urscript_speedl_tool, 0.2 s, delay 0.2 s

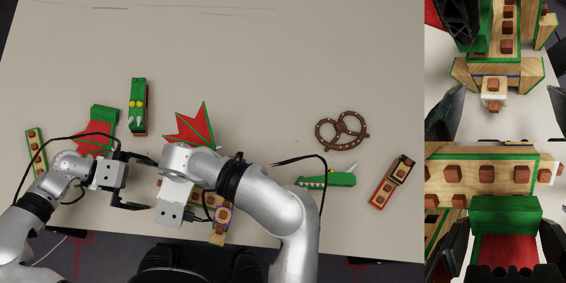R -42 785 180, 5 99 13, -97 1 26, 62. L -121 818 163, 88 46 -13, -20 10 -98, 77. Camera 919, 0 95 30, 100 0 0

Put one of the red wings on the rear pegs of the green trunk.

speedl(in_tool([0.001, 0.000, 0.004, 0.00, 0.00, 0.00]), a=5) # right
rq_move(191) # right
speedl(in_tool([0.000, 0.000, 0.000, 0.00, 0.00, 0.00]), a=5) # left
rq_move(14) # left
